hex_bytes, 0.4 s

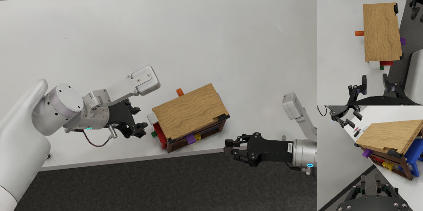R 164 969 303, -95 26 16, 27 48 83, 19. L -47 917 354, 51 82 26, 44 1 -90, 32. Camera 1060, 0 92 39, 100 0 0

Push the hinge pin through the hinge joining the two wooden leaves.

800800800800800800BA667776C61EA3C84D66FB5D
